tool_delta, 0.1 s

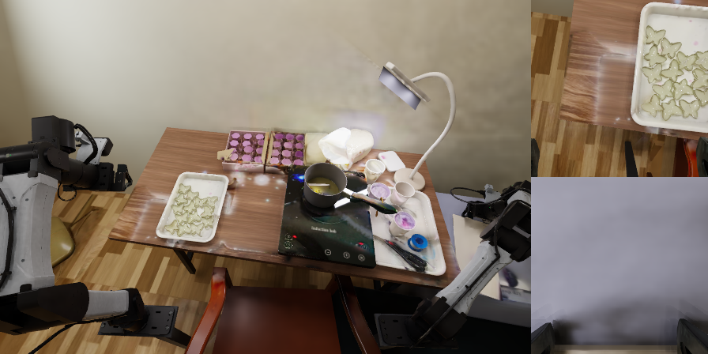R 835 900 511, 8 95 31, 94 3 -34, 75. L -417 535 414, -1 87 49, 100 1 0, 98. Camera 847, 0 78 62, 100 0 0

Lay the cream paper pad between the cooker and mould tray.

R454513490498485499499 L500500500500500500501
